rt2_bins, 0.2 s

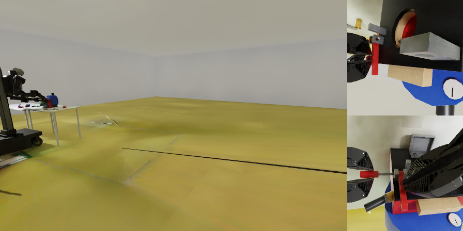R 386 -225 137, 69 25 -67, 71 -6 71, 14. L 383 -152 173, 66 -75 -9, 12 -2 99, 8. Camera -1644 -3842 562, 90 38 -21, 39 -92 0

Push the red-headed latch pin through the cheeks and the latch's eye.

0 128 130 128 128 128 128 255 128 128 128 128 128 128 255
